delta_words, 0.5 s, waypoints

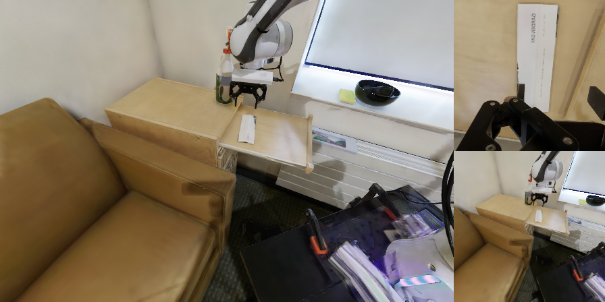R 96 403 687, -1 100 1, -99 -1 15, 79. Camera 486, 3 70 72, 100 -4 0

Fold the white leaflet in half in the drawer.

R right 24 up 46 near 9 ccw 1 tipright 1 open 9
